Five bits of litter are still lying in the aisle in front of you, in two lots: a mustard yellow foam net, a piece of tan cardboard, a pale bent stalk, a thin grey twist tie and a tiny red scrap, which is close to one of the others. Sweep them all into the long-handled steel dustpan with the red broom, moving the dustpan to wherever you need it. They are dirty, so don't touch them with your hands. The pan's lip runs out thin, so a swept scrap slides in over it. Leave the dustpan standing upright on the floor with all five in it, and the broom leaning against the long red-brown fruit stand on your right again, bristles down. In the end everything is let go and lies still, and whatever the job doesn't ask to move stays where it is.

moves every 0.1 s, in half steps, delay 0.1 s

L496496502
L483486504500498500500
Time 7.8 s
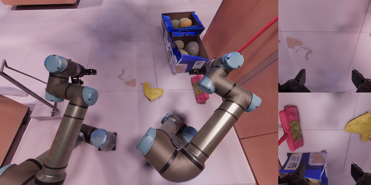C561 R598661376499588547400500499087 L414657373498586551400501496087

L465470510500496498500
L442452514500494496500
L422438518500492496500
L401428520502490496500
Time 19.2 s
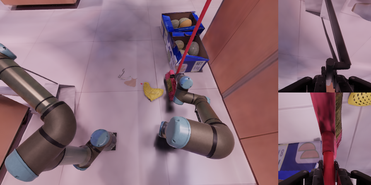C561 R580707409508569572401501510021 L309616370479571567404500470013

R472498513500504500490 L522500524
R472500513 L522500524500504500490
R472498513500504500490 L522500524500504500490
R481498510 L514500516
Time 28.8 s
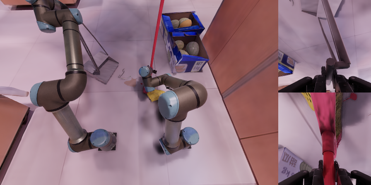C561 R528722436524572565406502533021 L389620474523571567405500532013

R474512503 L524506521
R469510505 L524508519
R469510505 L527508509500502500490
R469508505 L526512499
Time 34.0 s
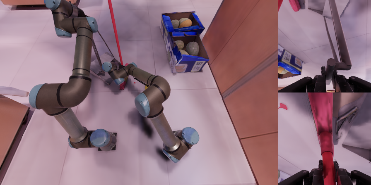C561 R459724449524572565406502533021 L412626472525570567406500535013

R465506504 L498506500
R474506503 L498506500
R474504501 L498506500
R470504503 L500506500
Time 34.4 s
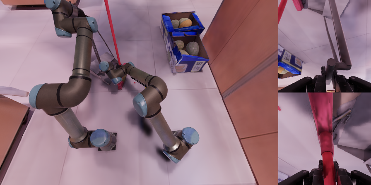C561 R453724450524572565406502533021 L412626472525570567406500535013

R463504504 L500506500
R463506504 L498506500
R465506504 L498506500
R463506504 L498506500
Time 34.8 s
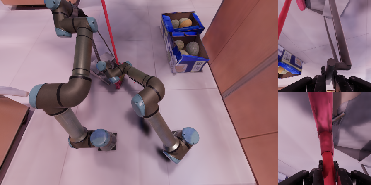C561 R448723451524572565406502533021 L412626472525570567406500535013

R463504504 L500506500
R464504502 L500506500
R474504501 L498506500
R472506503 L498506500
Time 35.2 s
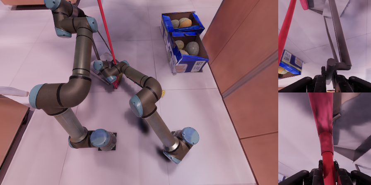C561 R442723453524572565406502533021 L412626472525570567406500535013

R470502503 L498506500
R461502504 L500506500
R463500504 L500506500
R465504504 L498506500
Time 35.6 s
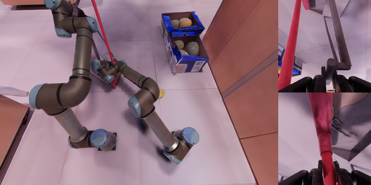C561 R437723453524572565406502533023 L412626472525570567406500535013

R465504504 L498506500
R465504504 L498506500
R474506503 L500506500
R482494500 L500506500
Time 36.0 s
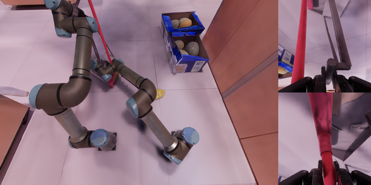C561 R431723455524572565406502533023 L412626472525570567406500535013

R488482499 L498506500
R490480499 L498506500
R498478498 L498506500
R508476497500502500479 L500506500
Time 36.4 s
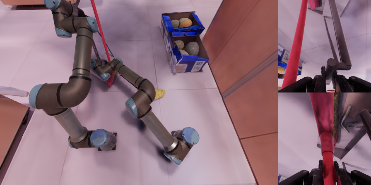C561 R430720455524572565406502533021 L412626472525570567406500535013

R513468495500502500479 L500506500
R514466497502502502479 L498506500
R510476501 L498506500
R512476501504500500490 L498498500
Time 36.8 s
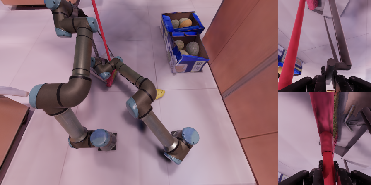C561 R431716454525572564406502534021 L412626472525570567406500535013

R514474499506500499490 L500492500
R520468498508500499490 L500486500
R520466498510500499490 L498480502
R520466498508500499490 L498478502
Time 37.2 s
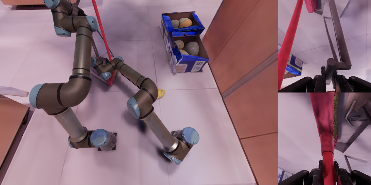C561 R434712454525570567406501534021 L412625471525571566406501535013

R522466498510500499490 L498478502
R520466498508500499490 L498478500
R520468498510500499490 L498478500
R512478499 L498486502
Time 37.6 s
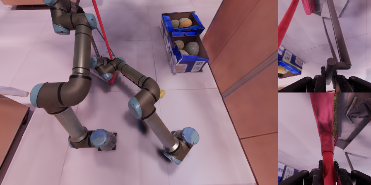C561 R438707453526566570406501534021 L412622471525571566406501535013

R506488501 L500492502
R500494500
R500494500 L498496500
R500496500 L498496500
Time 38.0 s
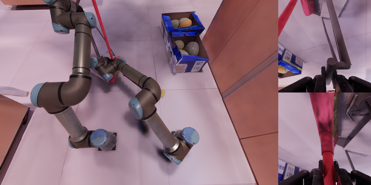C561 R439706453526565572406500534021 L412621472525571566406501535013

R500496500 L498496500
R500496500 L498496500
L498496500
hold
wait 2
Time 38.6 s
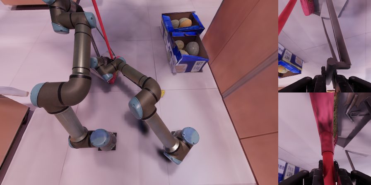C561 R439705453526565572406500534021 L412620472525571566406500534013

hold
R506498503
R523492506
R549484513496502500490
R579476518
R602468521494504501490
R629464519494504501490
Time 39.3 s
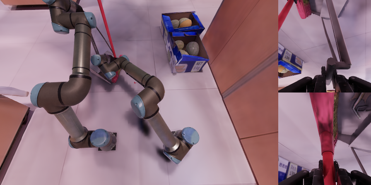C561 R448702455526566570406500535021 L412620472525571566406500535013

R649458515494504503490
R668458505494504503490
R684458493494504503490
R695462478494504503490
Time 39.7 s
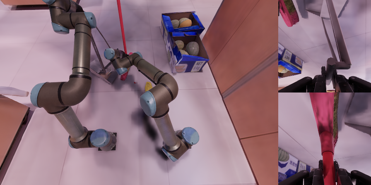C561 R475694457527569567407500537021 L412620472525571566406500535013

R703468461494504503490
R705476443494504503490
R705484425494504503490
R698494408496504504490
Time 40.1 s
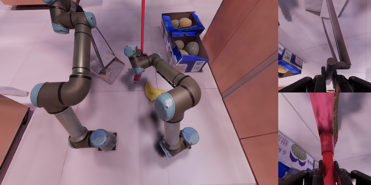C561 R512689450527572564408500540021 L412620472525571566406500535013

R688506391498504504490
R673518377498504504490
R658530368500504504490
R641538362
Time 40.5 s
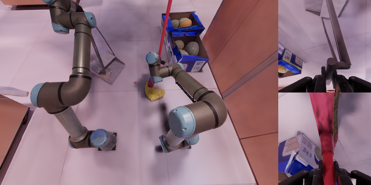C561 R545690430527574562409498542021 L412620472525571566406500535013

R621548360500502502490
R603556362500502502490
R584562368
R569564376502502502490
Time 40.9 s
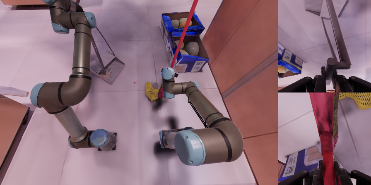C561 R567698405527574562410497544021 L412620472525571566406500535013

R554564389
R540562404502502500490
R528556418
R519548436
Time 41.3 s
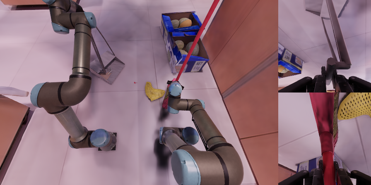C561 R576709385528573562411496544021 L412620472525571566406500535013

R513536453502500500490
R507524473
R503512486
R500506496
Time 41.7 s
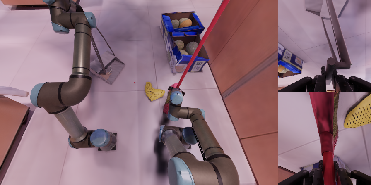C561 R578715377528572563411496545021 L412620472525571566406500535013

hold
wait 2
R496510500 L507500491
R492518499 L512500479
R488524499 L515502469
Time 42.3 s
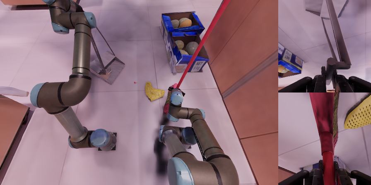C561 R578716377528572563411496545021 L412620471525570567406500535013

R488524499 L515502469
R488522501 L515502471500498500490
R490522499 L517502472
R490522499500500502490 L517504472
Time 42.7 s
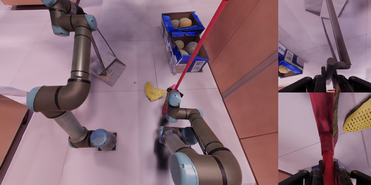C561 R576720377528572563411495545021 L415620465524570567406500534013

R490520499 L515502473
R486516503 L515502473
R483512504 L515502473500498500490
R481510506 L517504472
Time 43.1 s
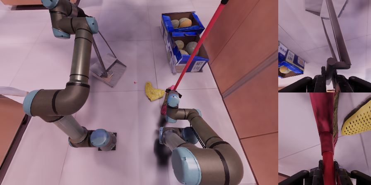C561 R574723377527573563411495545021 L417620460524570567406500534013

R485506507 L512504479
R483504506 L512504479
R481502506 L512504477498498502490
R477502508 L517502472
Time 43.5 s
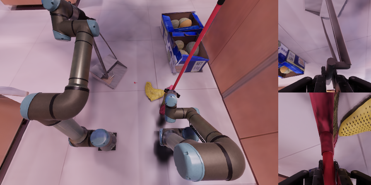C561 R571724378527572563411495545021 L420620456524570567406500533013

R475502509 L515504469
R477502510 L515504469
R475502509 L515504469
R475502507 L517502472500498500490
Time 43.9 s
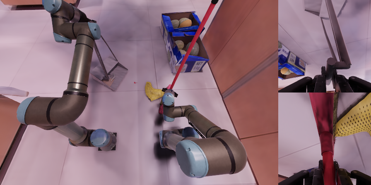C561 R567724380527572563411495545021 L422620450523571567405500532013

R473504507 L517504472
R481504506 L512504479
R481504506 L512504479
R479504506 L514506479
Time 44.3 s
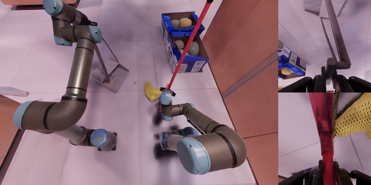C561 R563724381527572564411495545021 L425620445522571567405500531013

R473504507 L521506474500498500490
R473506507 L519506474
R479504504 L516504480
R479504506 L518508486
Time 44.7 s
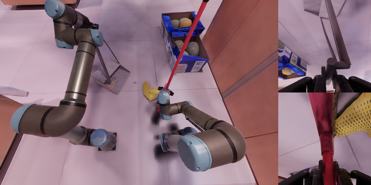C561 R559724383527572564411494545021 L428620441521571567405500530013

R479504506 L525514491
R475504507 L529516489
R475504507 L531516489
R475504507 L529514491
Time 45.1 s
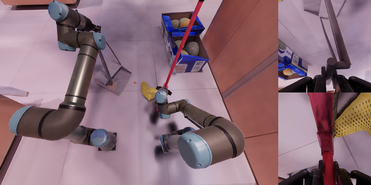C561 R555724384527572563411495545021 L432622439521571567405500530013

R475504507 L531516491
R475502507 L527516491
R471502509 L527514489
R469504511 L527512491
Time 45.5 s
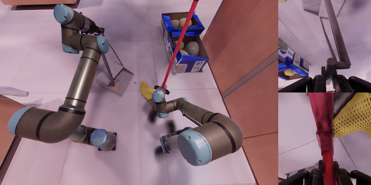C561 R551724386527572563411495545021 L437624437521570568405500531013

R467504511 L529512491
R469504509 L529512493
R467504509 L527510491
R467504511 L527510491
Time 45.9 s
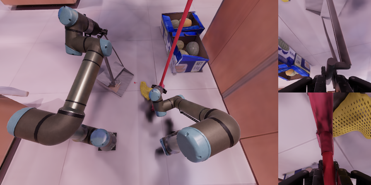C561 R546724388527572563411495545021 L442625435521571568405500531013

R467504511 L527510491
R467504511 L529510491
R477504506 L521510494
R475504507 L512508497
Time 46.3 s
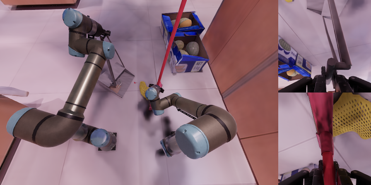C561 R540724390527572563411495545021 L446626433521570568405500531013

R475504507 L504506500
R465504510 L502506502
R467504511 L502506500
R467502511 L502506500
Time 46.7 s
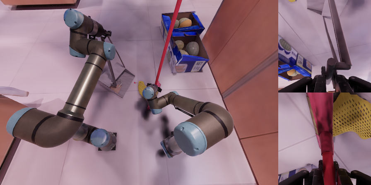C561 R536724392527572563411495545021 L447626433522570568405500530013

R467502511 L502506500
R467502511 L502506500
R467504511 L502506500
R475504507 L502506500
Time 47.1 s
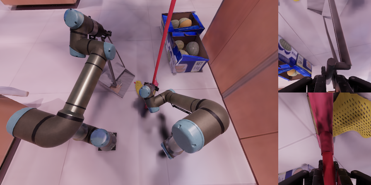C561 R530724394527572563411495545021 L447626433522570568405500531013

R475504507 L500506500
R473504507 L500506500
R467504511 L500504500
R467504511 L500504500
